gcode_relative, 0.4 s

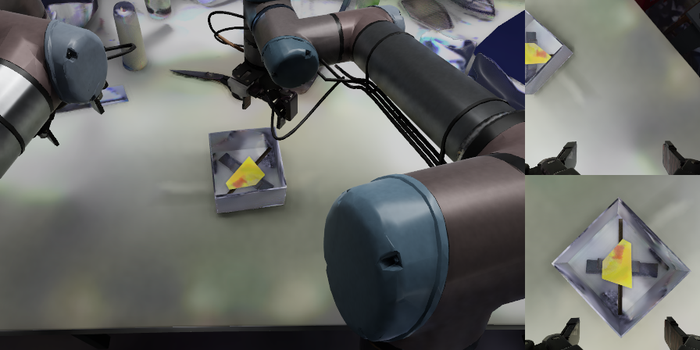R 583 -12 181, 0 0 -100, 59 80 0, 87. L 449 315 306, 0 1 -100, -77 64 0, 87. Camera -1 6 856, 54 -2 -84, -1 -100 2

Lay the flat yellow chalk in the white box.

M2
